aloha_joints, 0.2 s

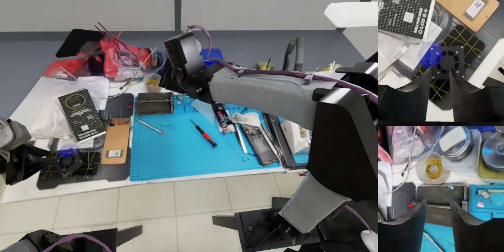R joints 34 112 78 -2 13 42, 456 9 115, 78 26 -57, -3 -89 -45, 34. L joints 42 81 48 -60 51 99, 231 338 89, 50 -60 -62, -80 -59 -6, 27. Camera 56 4 543, 46 -11 -88, -11 -99 6
[0.728, 1.413, 0.843, -1.054, 0.896, 1.721, 0.31, 0.594, 1.947, 1.370, -0.042, 0.221, 0.726, 0.39]

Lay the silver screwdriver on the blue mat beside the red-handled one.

[0.348, 1.353, 0.853, -0.928, 0.723, 1.524, 0.30, 0.544, 1.678, 1.143, -0.083, 0.177, 0.656, 0.39]
